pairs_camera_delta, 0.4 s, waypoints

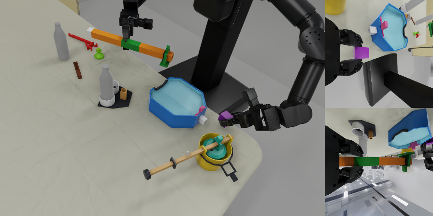R -174 -305 1130, 2 78 -62, 10 -62 -78, 33. L 302 55 1136, -47 7 88, 81 -35 46, 42. Camera 865, 13 -68 -72

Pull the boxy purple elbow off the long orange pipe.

R: grip=-33 | L: position x=-3 y=+4 z=+4 rotation rx=-0.1 ry=-0.1 rz=+0.2 grip=-42
